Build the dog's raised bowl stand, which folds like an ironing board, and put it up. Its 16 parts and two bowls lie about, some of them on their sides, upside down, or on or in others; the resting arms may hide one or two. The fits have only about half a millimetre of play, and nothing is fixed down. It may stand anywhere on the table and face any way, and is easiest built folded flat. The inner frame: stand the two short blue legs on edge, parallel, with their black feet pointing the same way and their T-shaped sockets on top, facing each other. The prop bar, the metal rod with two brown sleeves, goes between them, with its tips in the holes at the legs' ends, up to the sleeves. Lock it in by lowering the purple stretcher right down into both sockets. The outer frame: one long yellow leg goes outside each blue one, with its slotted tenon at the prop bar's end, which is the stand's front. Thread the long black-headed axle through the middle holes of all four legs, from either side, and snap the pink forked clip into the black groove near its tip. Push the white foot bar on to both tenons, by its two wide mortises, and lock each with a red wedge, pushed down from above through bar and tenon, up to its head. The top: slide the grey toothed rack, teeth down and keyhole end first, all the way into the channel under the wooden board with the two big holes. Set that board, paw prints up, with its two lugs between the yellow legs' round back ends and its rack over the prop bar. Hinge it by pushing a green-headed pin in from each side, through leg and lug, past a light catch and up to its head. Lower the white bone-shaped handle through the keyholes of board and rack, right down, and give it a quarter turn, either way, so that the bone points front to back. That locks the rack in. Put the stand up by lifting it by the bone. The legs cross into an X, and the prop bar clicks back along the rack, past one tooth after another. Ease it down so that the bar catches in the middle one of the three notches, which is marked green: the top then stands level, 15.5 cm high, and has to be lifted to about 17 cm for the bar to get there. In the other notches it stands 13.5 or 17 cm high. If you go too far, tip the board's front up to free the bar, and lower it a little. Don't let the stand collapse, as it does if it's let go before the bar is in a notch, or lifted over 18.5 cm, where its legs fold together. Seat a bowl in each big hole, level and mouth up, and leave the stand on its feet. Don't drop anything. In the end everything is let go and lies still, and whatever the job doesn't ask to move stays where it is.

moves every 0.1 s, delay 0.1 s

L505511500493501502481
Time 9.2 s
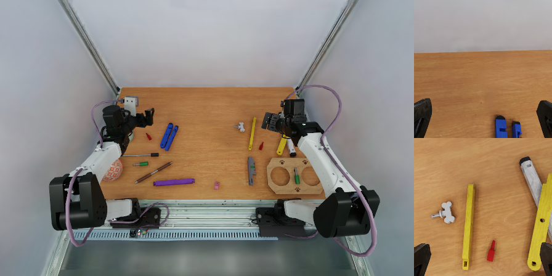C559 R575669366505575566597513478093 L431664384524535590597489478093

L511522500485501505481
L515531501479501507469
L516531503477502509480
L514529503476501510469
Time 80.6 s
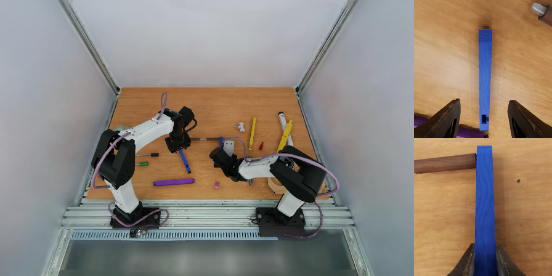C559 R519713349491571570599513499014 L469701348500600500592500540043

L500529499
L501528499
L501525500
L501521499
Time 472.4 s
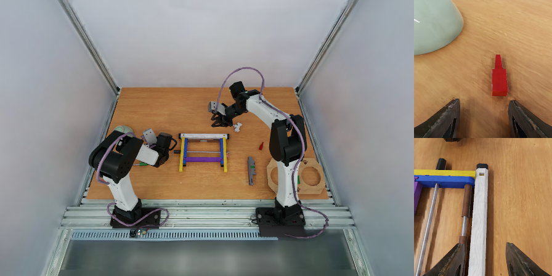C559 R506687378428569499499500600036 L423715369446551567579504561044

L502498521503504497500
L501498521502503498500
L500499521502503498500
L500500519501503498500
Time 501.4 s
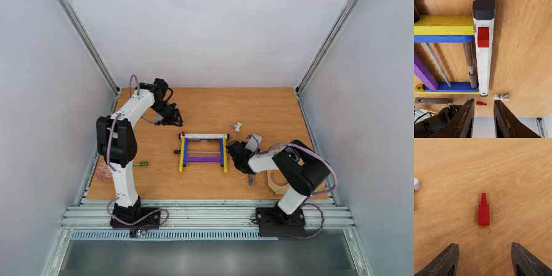C559 R558709359545550574586499449045 L471687375551586498503500600019

R499498500
hold
hold
R505505509
R510509517
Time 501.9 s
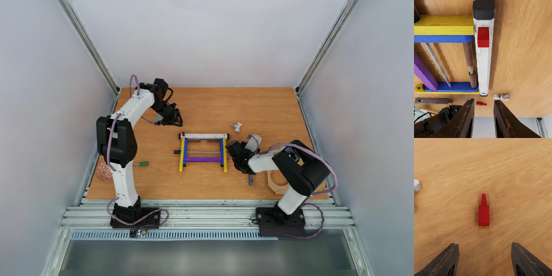C559 R558708360545550574586500449045 L471687375551586498503500600019

R512511519
R512517519
R507519517496497499500
R504518516496496500500
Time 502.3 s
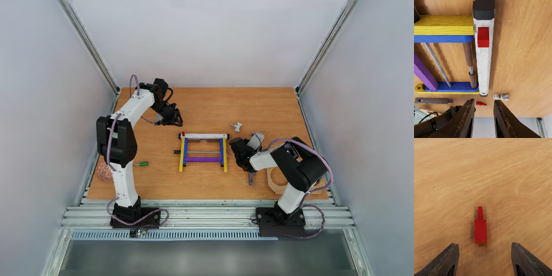C559 R562710364547548574584502446045 L471687375551586498503500600019

R503516514497496500500
R501513514497496500500
R500512513497496500500
R501512513497497500500
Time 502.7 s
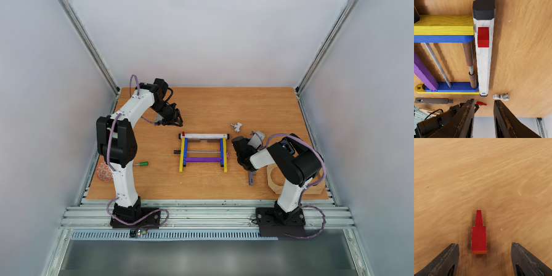C559 R564712367546548574584501447045 L471687375551586498503500600019

R501511514497497501500
R501511514498497501500
R499508514498497501500
R497507512498497501500
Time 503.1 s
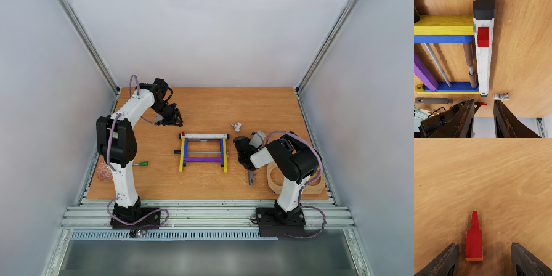C559 R566714368547549574584500446045 L471687375551586498503500600019

R495505511498497501500
R495504511499497501500
R495504511499497501500
R496505510498497501500
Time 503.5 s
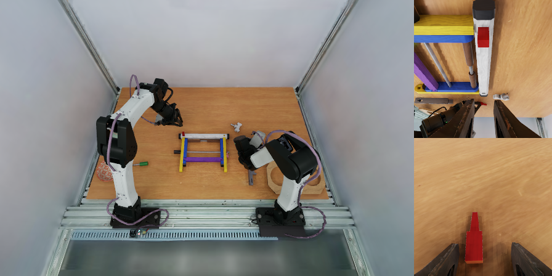C559 R566714368547549574585500447045 L471687375551586498503500600019

R496504508498497501500
R497502505
R498501502
hold
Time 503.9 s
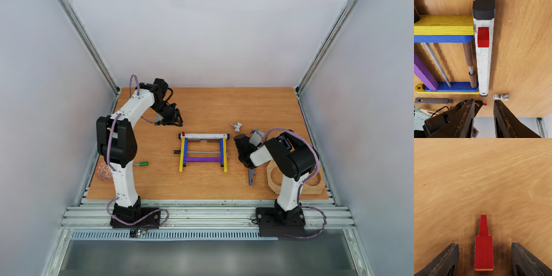C559 R565715371544550574586500449045 L471687375551586498503500600019

hold
hold
hold
R501500500501501500460
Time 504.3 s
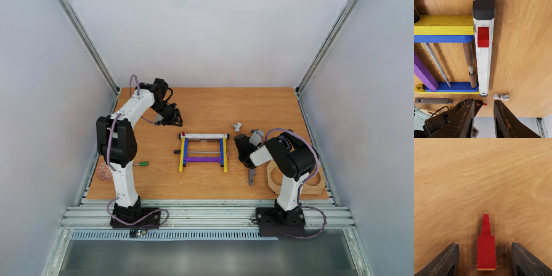C559 R564716371544551574586500449045 L471687375551586498503500600019

R501500500501501500460
R501500499500501500471
R501500499500501500488
R501500499500501500488
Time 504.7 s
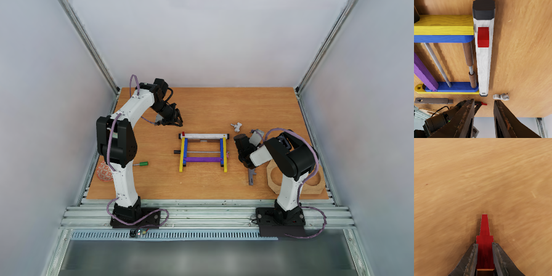C559 R564716371544550575586500449014 L471687376551586499503500600019

R501500499500501500488
R501489499 L509502496506503505500
R501477499 L518504493512506509500
R494468500498502503490 L525506489518509513500
R487460501497504507490 L531503486522511515500
R484466502494507514490 L529498491525510516500
R485479496489510517490 L525497497527508516500
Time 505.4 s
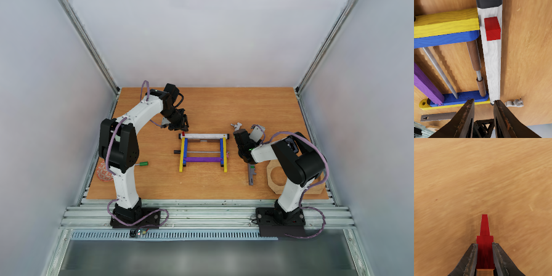C559 R563707374544552573585503447014 L479691370542591503515490598019

R485494489484510520490 L522500499527507516500
R486500485481511521490 L521502498526507516500
R485500484481511523490 L521502498527507516500
R485499485481512523490 L522499499528507516500
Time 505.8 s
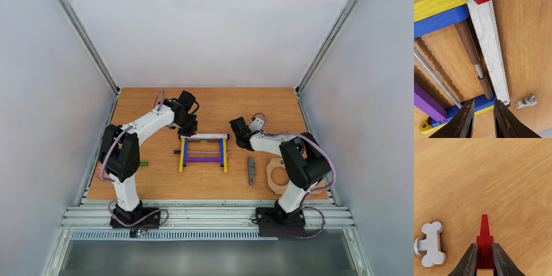C559 R557701376539565564578514438014 L488693367531593518530473592019

R486501484481513523490 L522497499528507516500
R487503484480513523490 L522495500529508516500
R487506483479513523490 L522495500529508515500
R485506483479513523490 L520495500529509516500
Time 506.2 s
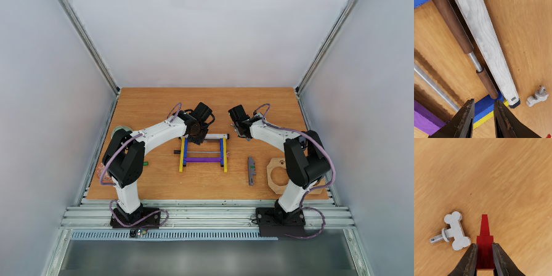C559 R552697377529580552566523428014 L497696363521592534544460581019

R484504484480513523490 L521493500530509515500
R482503484480513523490 L521493501530509516500
R482502484480513524490 L521495500530508516500
R481501484480513524490 L521497499529508517500
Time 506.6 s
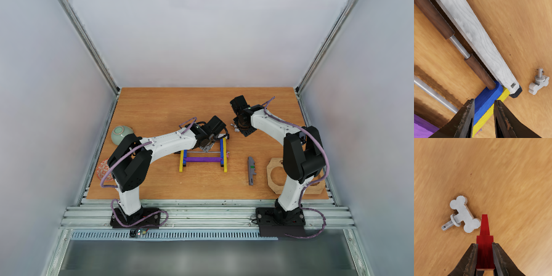C559 R547696377513592537549526417014 L507695360515583554560449561019

R481499484480512524490 L521502498528508518500
R480498484480512524490 L520508497527507519500
R478497484480512525490 L519509497527507519500
R477497484480512525490 L518507496528507519500
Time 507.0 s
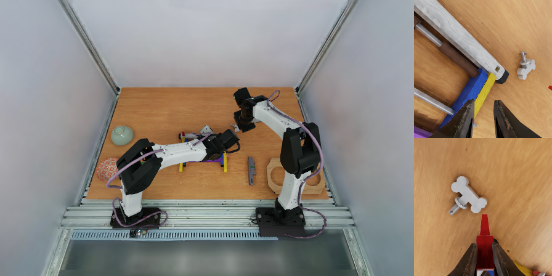C559 R542694378496597524533524409014 L516696357512571569573446542019

R476496485480512525490 L519504496528507518500
R476495485480512526490 L520502495529507518500
R476494486480512526490 L511500498523504514500
R475493486480513526490 L502498501516501510500
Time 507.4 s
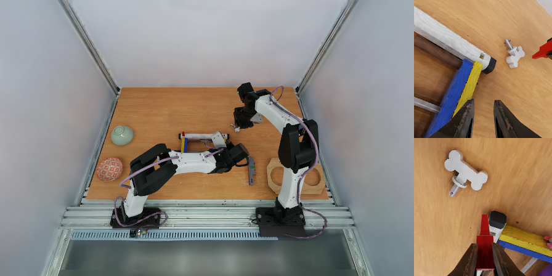C559 R538693378479597515519519404014 L524698354512558580583450524019

R474492488480513526490 L494495504511498506500
R473492488480512526490 L491495505508497504500
R474498488484509521490 L491498504507497504500
R477503488487506515490 L491499503506497503500
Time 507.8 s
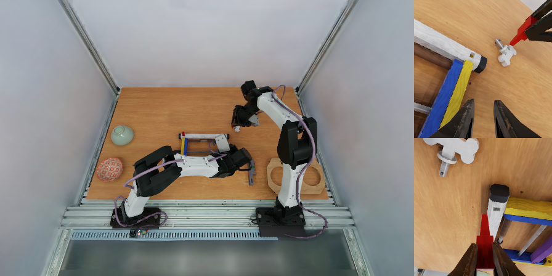C559 R532692378460591506504509400014 L526698354512553584585451518019

R479506490491503510490 L492500502505497503500
R481509491493502508490 L494500501503498502500
R483511492494501506490 L497500500
R483511490494500506490
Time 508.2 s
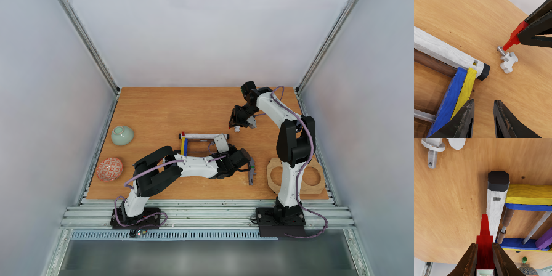C559 R529693378453588504499504400014 L524697355509549587586452518019

R483513488494499505490 L500501499
R483514487493499505490
R484513486493499504490
R486511486493499504490
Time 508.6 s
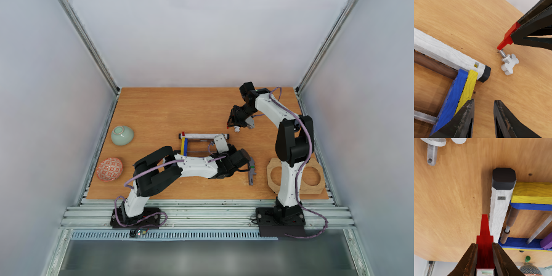C559 R527695380452587505498504400014 L524697355509548587586453518019

R488508485494499504490
R489507485494499503490
R489507485494499503490
R489505485494499503490
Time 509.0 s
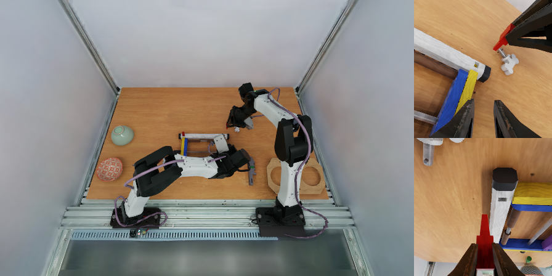C559 R527696380451587505497504400014 L524697355509548587586453518019

R490505486494498503490
R492504487495498503490
R495502491496499502490
R498502493497500501490
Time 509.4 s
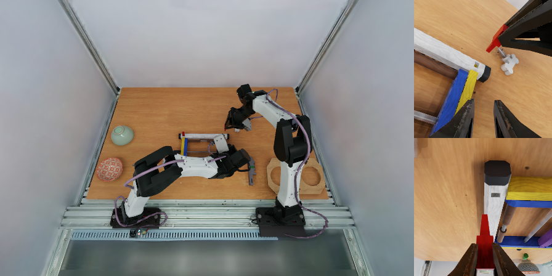C559 R524696377450586502499501400014 L524697355509549587586453518019

R500501496
R500501497
hold
hold
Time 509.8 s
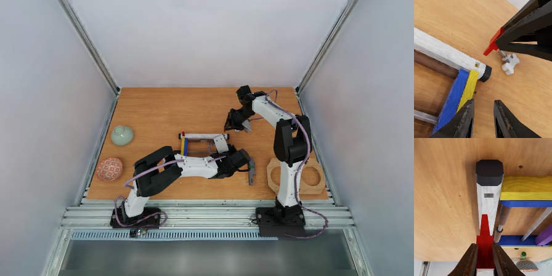C559 R524697376449586500499499400014 L523697355509549587586453518019

hold
R501501499
R502504498
R502506497
R502506498
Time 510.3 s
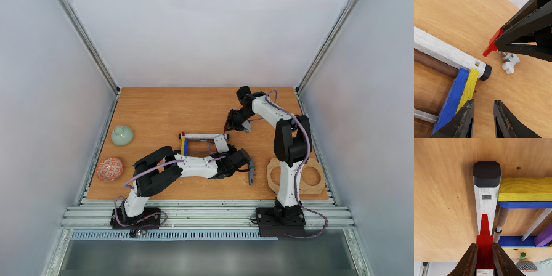C559 R524698375449586499499498400014 L524698355509549587587453518019

R501503502
R499501505503500501490
R499501507504500501490
R499502507504500501490
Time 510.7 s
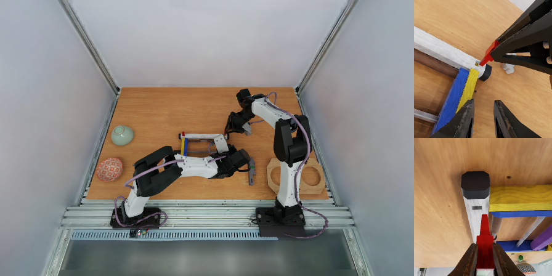C559 R525700373450586497499496400014 L524698355509549587587453518019

R499504506503500501490
R499504506503500501490
R499502506503500501490
R499502506503500501490
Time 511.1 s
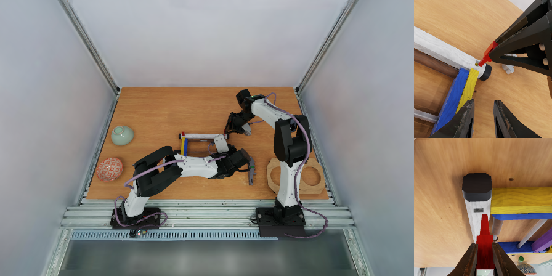C559 R525701374449586498499496400014 L524698355509549587587453518019

R499501505
R499500505
R500500505
R499499506
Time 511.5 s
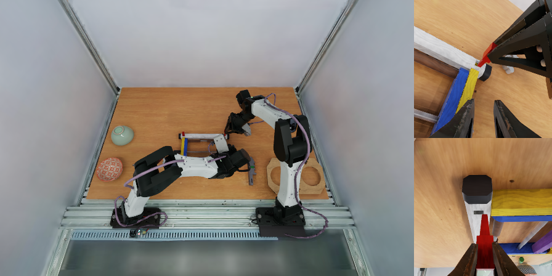C559 R525702374449586498499497400014 L524698355509549587587453518019

R500499505
R500500504
R500500502
R501500501
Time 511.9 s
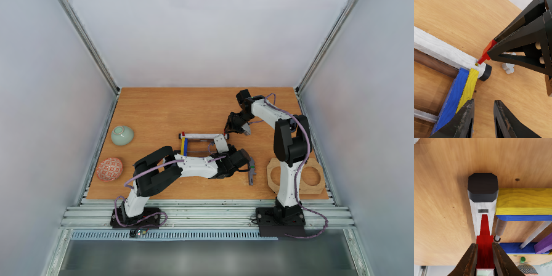C559 R524702375449586500499499400014 L524698355509549587587453518019

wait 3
R501501500
R501502500
R500504500
R500505500
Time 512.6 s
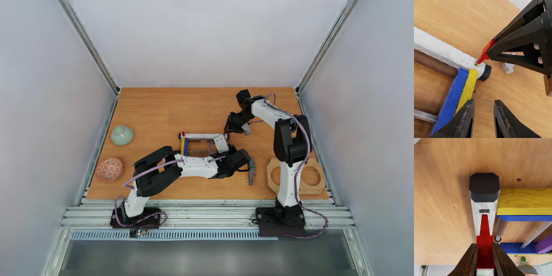C559 R524702375449586500499499400014 L524697355509549587586453518019

R500505500
R500505501
R500506501
R500506501
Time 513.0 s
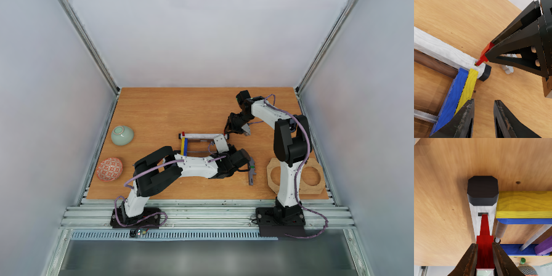C559 R524703375449586500499499400014 L524697355509549587586453518019

R500507501
R500508500
R500509501
R500510501
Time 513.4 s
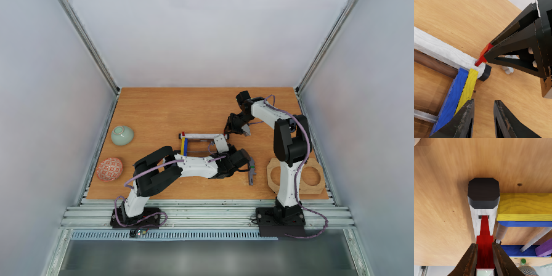C559 R524704375449586500499499400014 L524697355509549587586453518019

R500511501
R500511501
R500511501
R500511501
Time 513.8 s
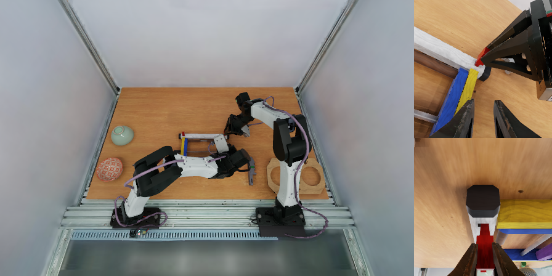C559 R524706375449586500499499400014 L524697355509549587586453518019

R500512501
R500512501
R500509500
R501507500
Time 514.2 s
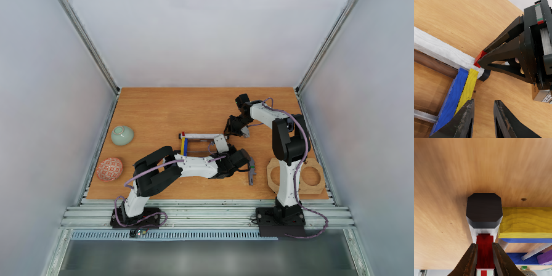C559 R524709375448586500499499400014 L524697355509549587586453518019

R501504500
R501504500
R500504500
R500504500
R500504500
R500504500
R500504500
R500504500
R501504500500500499514
R501504500500500499506
R501504500500500499505
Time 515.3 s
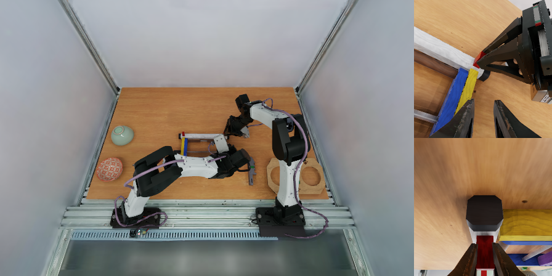C559 R524709375448586500499499400018 L524697355509549587586453518019

hold
R502498501
R502499501
R502499501
R502494500
R501489500
R501484500
R501479500
R501474500
R501469501
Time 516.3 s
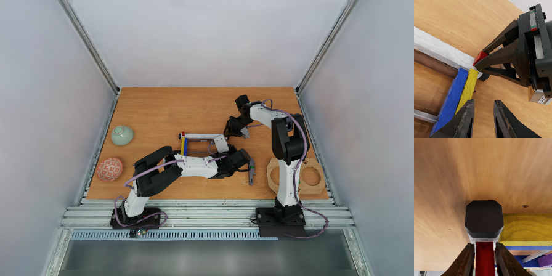C559 R525710374449586499498498400019 L524697355509549587586453518019

R503460500502500501509
R506452499502500502509
R517451491506494500517
R526452483509488498511
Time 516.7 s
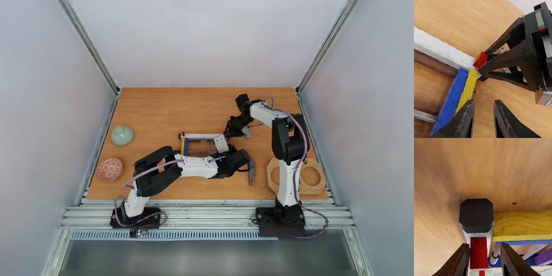C559 R526707373451587496499495400032 L524697355509549587586453518019

R526458485510488498507
R531469477509484495511
R533480471508481493510
R528486473507483494507
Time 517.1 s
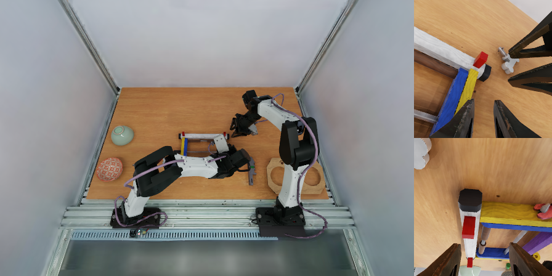C559 R534700369455589497512503401048 L524697355509549587586453518019

R532484472508481494500
R534481474510480494500
R529481478510482495500
R532482476510481494500
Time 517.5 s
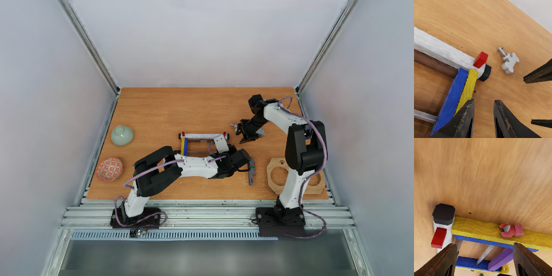C559 R543700361462592495528507404048 L524697355509549587586453518019

R534483474510479493500
R529486477509482494500
R532485475509481493500
R533485474510480493500
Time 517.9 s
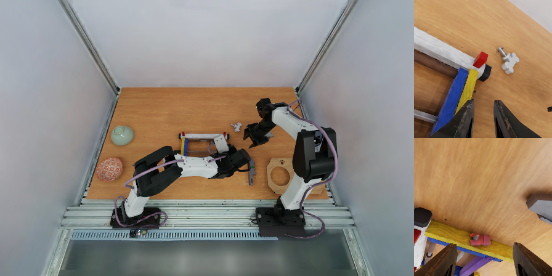C559 R551699354468595496544511411048 L524697355509549587586453518019

R528486477508482494500
R532486475509481493500
R533487475510479493500
R529489477508482494500
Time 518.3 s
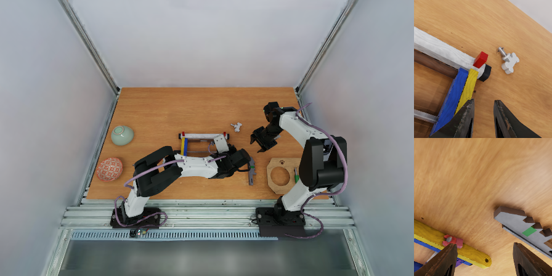C559 R559698348474596496557512419048 L524697355509549587586453518019

R531488478509481493500
R533488477510479492500
R528491478508481493500
R531489477509480493500
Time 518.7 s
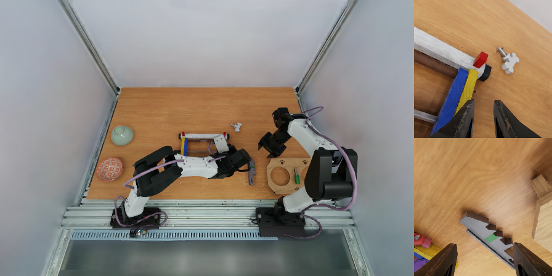C559 R568698341480598499570513430048 L524697355509549587586453518019

R532489477510478492500
R528491478508481493500
R530491477508480492500
R531491477509478492500
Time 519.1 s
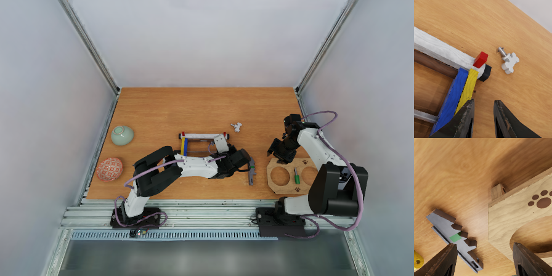C559 R577696334487599504582513445048 L524697355509549587586453518019

R527493478507481493500
R529492476508479492500
R530491477508477491500
R526494478506480493500
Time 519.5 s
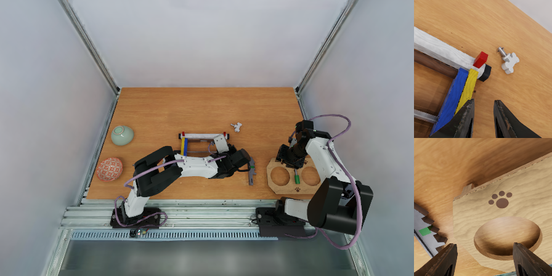C559 R585696328492599508590511457048 L524697355509549587586453518019

R527493478507479492500
R524494479506478493500
R524495478506479493500
R515494485505483494500
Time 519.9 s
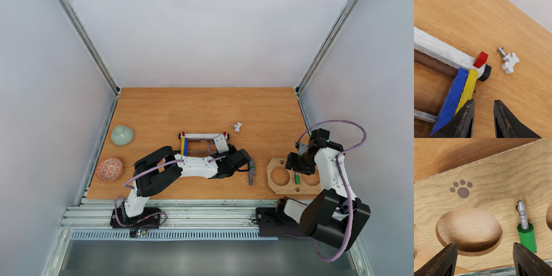C559 R596696320498599514596506473048 L524697355509549587586453518019

R511494488505484495500
R509495490504486496500
R511495489504488497500
R508495491504489497500
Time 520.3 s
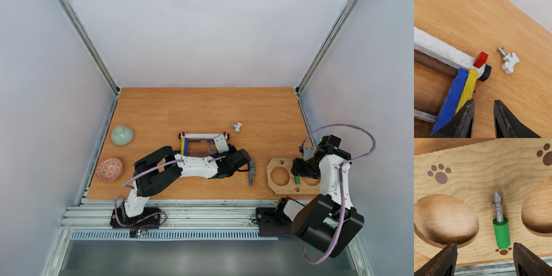C559 R601695316501599516599501484048 L524697355509549587586453518019

R505495494505490498500
R503494495505491499500
R503494496505491499500
R503494497505492499500
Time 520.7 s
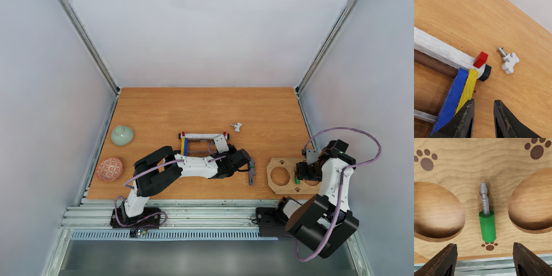C559 R603695314502598517599499489048 L524697355509549587586453518019

R501495497505492500500
R499495499505494500500
R497495501504495500500
R496494503504496501500
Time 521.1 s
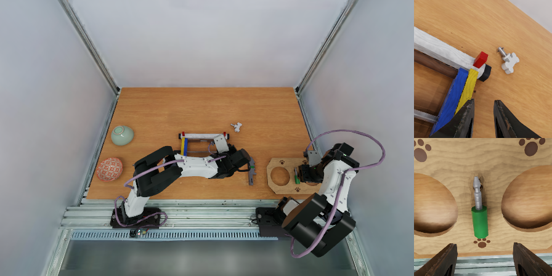C559 R605696312503598518600498494048 L524697355509549587586453518019

R496494503504498501500
R496494503504498501500
R496494503504499501500
R497495502503499501500
